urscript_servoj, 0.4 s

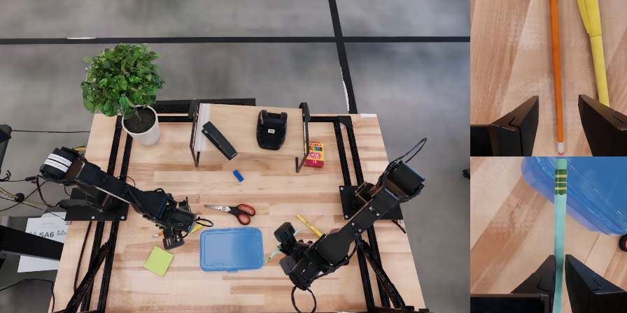R joints 43 101 60 -36 28 2, -167 -150 71, 22 46 -86, 74 49 45, 6. L joints -18 91 50 -47 -1 -37, -84 219 46, 0 -3 -100, -95 -31 1, 29. Camera -291 14 1051, 42 -1 -91, -1 -100 1
servoj([0.7428, 1.7623, 1.0437, -0.6291, 0.4852, 0.0284]) # right
rq_move(235) # right
servoj([-0.3187, 1.5821, 0.8653, -0.8186, -0.0149, -0.6537]) # left
rq_move(163) # left

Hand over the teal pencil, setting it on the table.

servoj([0.7555, 1.8256, 1.1338, -0.7526, 0.3689, 0.2371]) # right
rq_move(255) # right
servoj([-0.3333, 1.6034, 0.8775, -0.8398, -0.0046, -0.7443]) # left
rq_move(160) # left
